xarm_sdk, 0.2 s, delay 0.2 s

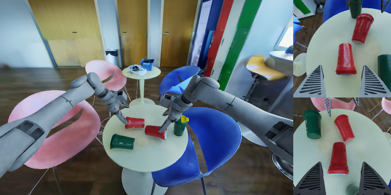R 577 -71 131, 24 38 -89, 95 -29 13, 119. L 652 157 130, 27 -42 -87, -96 -5 -27, 119. Base. Camera 48 25 662, 84 0 -54, 0 -100 0
right.set_servo_cartesian([577.2, -70.6, 130.9, 171.4, -25.4, 76.8])
right.set_gripper_position(843)
left.set_servo_cartesian([651.7, 157.2, 129.8, -162.7, -24.4, -94.2])
left.set_gripper_position(842)
base.move(0.0, 0.0, 0.0)

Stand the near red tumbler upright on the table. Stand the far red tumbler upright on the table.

right.set_servo_cartesian([575.9, -62.8, 114.1, 171.4, -25.1, 76.2])
left.set_servo_cartesian([645.7, 146.7, 105.2, -163.2, -24.5, -94.6])
left.set_gripper_position(841)
base.move(-0.2, 0.0, 0.0)
